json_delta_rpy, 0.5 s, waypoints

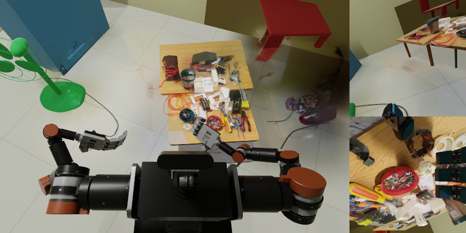R 438 -151 46, 53 -36 -77, -83 -42 -37, 58, tips -100 -58 141, -113 -132 143, -85 -145 139, -59 -164 137. L 394 491 160, 94 3 -35, 3 -100 -1, 145, tips -104 35 147, -157 205 127, -127 222 126, -95 235 127. Camera -127 14 1303, 49 3 -87, 1 -100 -2

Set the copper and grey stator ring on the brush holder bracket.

{"right": {"position": {"x": 2.7, "y": -3.0, "z": -12.6}, "rotation": {"roll": 1.0, "pitch": 0.0, "yaw": 2.0}, "grip": 0.38, "thumb": {"thumb_x": 0.0, "thumb_y": -1.0, "thumb_z": -0.5}, "index": {"index_x": 3.5, "index_y": 5.0, "index_z": -1.3}, "middle": {"middle_x": 3.2, "middle_y": 5.0, "middle_z": -1.5}, "ring": {"ring_x": 3.1, "ring_y": 5.2, "ring_z": -1.5}}, "left": {"thumb": {"thumb_x": -0.1, "thumb_y": 0.0, "thumb_z": 0.0}, "ring": {"ring_x": 0.1, "ring_y": -0.1, "ring_z": 0.1}}}
